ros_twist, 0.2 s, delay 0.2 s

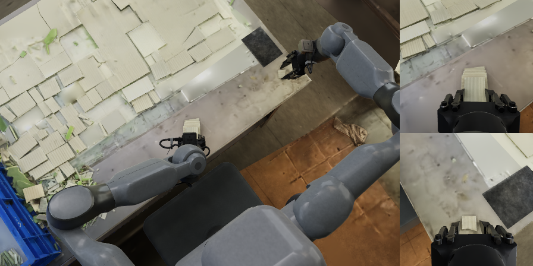R 387 -564 12, 19 30 -94, 85 -53 0, 44. L 389 -141 40, 38 -26 -89, -56 -83 0, 45. Camera 163 -12 1400, 16 -11 -98, -59 -81 0

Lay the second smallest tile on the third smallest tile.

right_twist: {linear: {x: 0.000, y: 0.000, z: 0.000}, angular: {x: -0.03, y: 0.02, z: 0.00}}
right_gripper: {position: 0.018}
left_twist: {linear: {x: 0.000, y: 0.001, z: 0.000}, angular: {x: 0.00, y: 0.00, z: 0.00}}
left_gripper: {position: 0.061}
